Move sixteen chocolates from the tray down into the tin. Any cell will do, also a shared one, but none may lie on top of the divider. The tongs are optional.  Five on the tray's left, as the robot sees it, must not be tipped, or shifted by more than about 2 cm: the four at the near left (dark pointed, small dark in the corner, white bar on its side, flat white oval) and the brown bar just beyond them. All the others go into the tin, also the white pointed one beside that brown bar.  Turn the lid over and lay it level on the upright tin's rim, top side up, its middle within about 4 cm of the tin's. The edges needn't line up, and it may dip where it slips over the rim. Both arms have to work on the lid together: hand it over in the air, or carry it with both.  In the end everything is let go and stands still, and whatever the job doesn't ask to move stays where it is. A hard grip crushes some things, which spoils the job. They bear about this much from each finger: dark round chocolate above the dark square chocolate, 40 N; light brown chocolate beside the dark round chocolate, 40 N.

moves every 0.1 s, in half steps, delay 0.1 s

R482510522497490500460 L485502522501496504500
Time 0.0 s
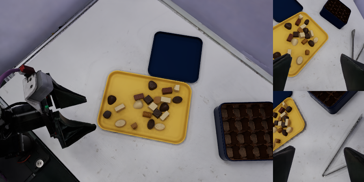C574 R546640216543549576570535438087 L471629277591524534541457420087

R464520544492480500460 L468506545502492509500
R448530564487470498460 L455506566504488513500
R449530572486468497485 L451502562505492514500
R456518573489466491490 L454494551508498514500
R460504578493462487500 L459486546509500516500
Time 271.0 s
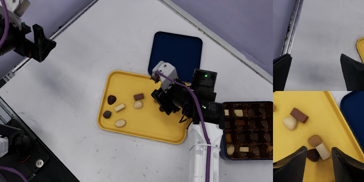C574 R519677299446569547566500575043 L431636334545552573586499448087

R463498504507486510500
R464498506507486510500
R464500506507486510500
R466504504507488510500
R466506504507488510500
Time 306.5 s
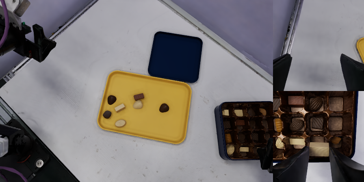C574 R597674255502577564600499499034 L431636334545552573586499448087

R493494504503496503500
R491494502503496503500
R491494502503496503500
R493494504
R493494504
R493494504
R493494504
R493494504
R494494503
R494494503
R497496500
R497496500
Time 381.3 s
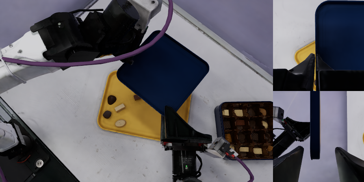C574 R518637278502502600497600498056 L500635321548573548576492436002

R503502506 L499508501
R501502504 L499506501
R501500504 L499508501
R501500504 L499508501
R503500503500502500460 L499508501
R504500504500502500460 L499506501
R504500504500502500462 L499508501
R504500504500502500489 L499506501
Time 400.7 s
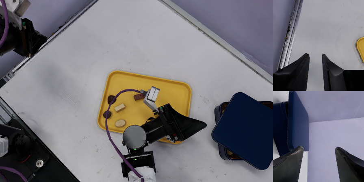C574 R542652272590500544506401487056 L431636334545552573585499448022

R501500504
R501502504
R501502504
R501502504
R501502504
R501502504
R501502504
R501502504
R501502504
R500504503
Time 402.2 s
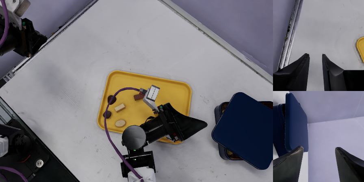C574 R542650272590499544507401485056 L431636334545552573585499448022

R501506501
R501506501
R501506501
R500506500
R500506500
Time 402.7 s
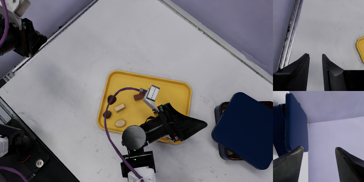C574 R542650272590499544507401485056 L431636334545552573585499448022

R500506500
R500506500
R500506500
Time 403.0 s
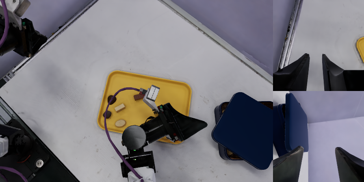C574 R542650272590499544507401485056 L431636334545552573585499448022

done
